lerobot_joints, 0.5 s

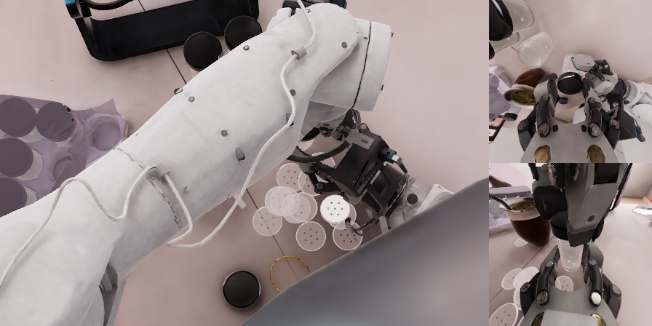R joints -108 -60 60 -91 -73 7 -32, 327 -136 46, 91 41 -7, 41 -91 0, 42. L joints 10 -104 8 -63 4 37 -73, 325 -135 102, 0 0 -100, -64 -77 0, 46. Camera 197 17 978, 13 -8 -99, -49 -87 0
{"right_j1.pos": -107.6, "right_j2.pos": -60.2, "right_j3.pos": 60.4, "right_j4.pos": -90.7, "right_j5.pos": -73.4, "right_j6.pos": 7.3, "right_j7.pos": -31.6, "right_grip.pos": 35, "left_j1.pos": 10.1, "left_j2.pos": -104.3, "left_j3.pos": 8.5, "left_j4.pos": -63.1, "left_j5.pos": 3.7, "left_j6.pos": 37.5, "left_j7.pos": -73.3, "left_grip.pos": 38}

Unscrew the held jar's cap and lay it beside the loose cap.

{"right_j1.pos": -107.6, "right_j2.pos": -60.2, "right_j3.pos": 60.4, "right_j4.pos": -90.7, "right_j5.pos": -73.4, "right_j6.pos": 7.3, "right_j7.pos": -31.6, "right_grip.pos": 22, "left_j1.pos": -3.9, "left_j2.pos": -90.3, "left_j3.pos": 10.2, "left_j4.pos": -88.6, "left_j5.pos": -1.4, "left_j6.pos": 27.3, "left_j7.pos": -76.8, "left_grip.pos": 25}
